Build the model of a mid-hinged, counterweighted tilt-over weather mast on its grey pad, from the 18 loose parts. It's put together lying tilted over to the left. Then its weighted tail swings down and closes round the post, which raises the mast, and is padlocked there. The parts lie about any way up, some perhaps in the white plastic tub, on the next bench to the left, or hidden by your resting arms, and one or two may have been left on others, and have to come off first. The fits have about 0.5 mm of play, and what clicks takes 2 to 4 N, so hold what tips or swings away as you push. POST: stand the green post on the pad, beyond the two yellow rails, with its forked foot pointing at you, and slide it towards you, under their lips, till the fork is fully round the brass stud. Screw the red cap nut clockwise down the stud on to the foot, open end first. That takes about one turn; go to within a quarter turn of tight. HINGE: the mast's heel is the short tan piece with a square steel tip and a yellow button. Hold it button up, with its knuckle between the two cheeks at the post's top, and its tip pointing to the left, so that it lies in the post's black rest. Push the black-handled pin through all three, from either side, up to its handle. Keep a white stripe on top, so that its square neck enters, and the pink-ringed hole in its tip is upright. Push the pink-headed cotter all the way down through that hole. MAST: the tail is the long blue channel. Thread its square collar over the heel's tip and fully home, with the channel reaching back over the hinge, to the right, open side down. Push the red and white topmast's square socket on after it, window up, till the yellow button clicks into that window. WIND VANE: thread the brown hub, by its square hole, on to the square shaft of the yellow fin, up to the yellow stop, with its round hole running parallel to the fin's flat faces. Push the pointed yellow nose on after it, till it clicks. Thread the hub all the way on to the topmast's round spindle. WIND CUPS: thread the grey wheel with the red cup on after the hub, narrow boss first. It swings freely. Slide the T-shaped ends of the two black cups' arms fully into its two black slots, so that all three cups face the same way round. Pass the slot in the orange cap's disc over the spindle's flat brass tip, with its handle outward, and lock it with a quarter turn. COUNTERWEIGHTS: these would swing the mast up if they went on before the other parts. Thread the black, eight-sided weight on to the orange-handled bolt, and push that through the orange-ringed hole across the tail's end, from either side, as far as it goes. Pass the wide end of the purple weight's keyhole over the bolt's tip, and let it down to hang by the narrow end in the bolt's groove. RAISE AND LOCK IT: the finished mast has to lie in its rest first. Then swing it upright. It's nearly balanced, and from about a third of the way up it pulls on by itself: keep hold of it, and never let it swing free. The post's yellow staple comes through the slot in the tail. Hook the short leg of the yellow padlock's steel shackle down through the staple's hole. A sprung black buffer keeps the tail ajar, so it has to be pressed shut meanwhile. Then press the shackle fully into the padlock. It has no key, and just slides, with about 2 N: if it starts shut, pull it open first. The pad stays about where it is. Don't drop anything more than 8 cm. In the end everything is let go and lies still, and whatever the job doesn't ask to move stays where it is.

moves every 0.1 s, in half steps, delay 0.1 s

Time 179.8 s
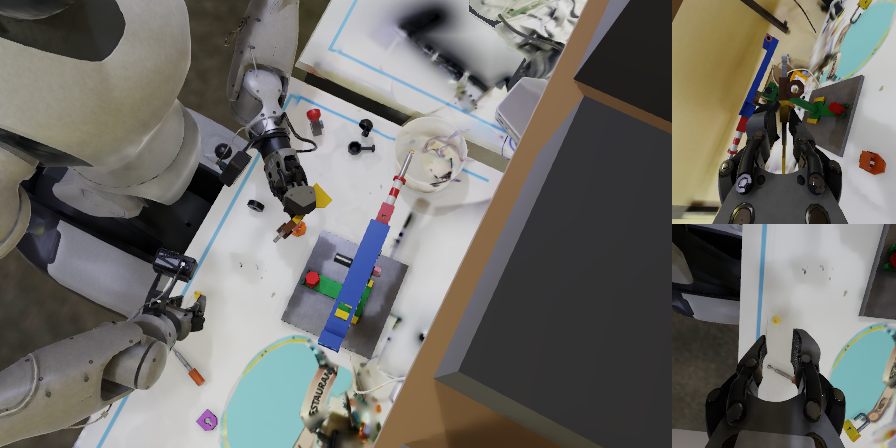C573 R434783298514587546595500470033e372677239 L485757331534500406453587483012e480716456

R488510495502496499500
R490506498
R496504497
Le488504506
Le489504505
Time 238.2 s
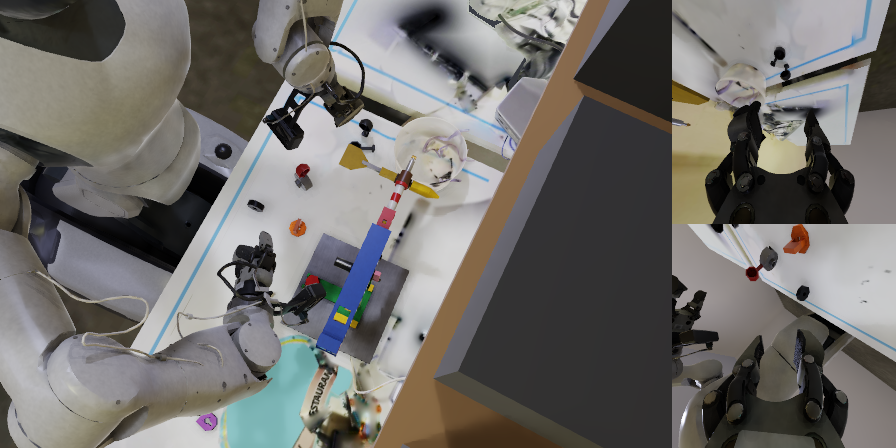C573 R466767325501549587442571461042e433667253 L505750386528595513441506580057e501629423

L538480521498498501500
L548476532500500504500
L562472538501498502500
L538482521e489506546
L538484521500500500500e491510545
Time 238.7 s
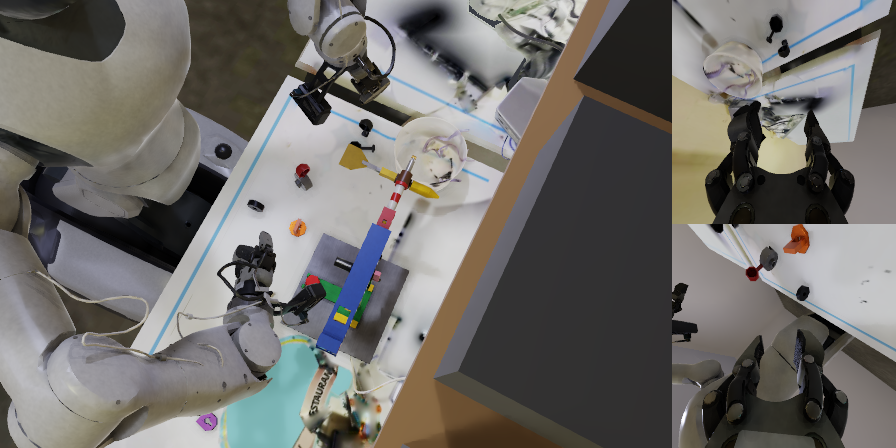C573 R466767325501549587442571461042e433667253 L516745393525596514441503581057e497627437

L541482524500502504500
L547480526
L539484520501500502500
L524490512
L521490510
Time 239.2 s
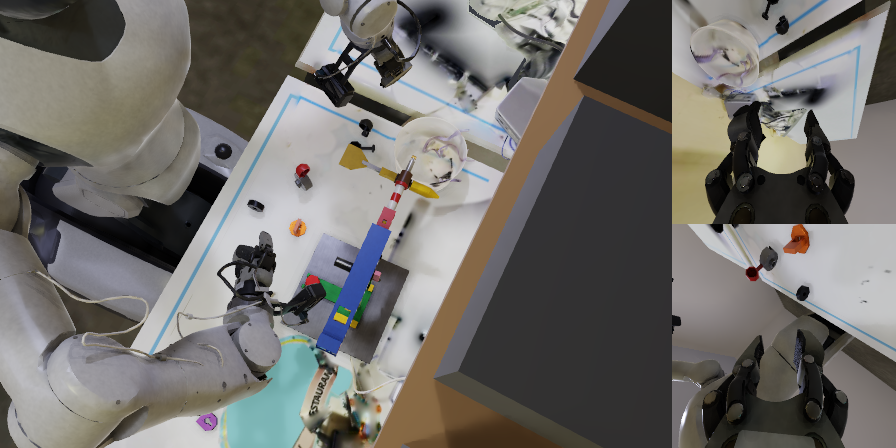C573 R466767325501549587442571461042e433667253 L524741399523596515443501582057e494628445

L519492511e490482494
L519492511500500500500e488476486
L519490511
L515492508
L513494507501500502500
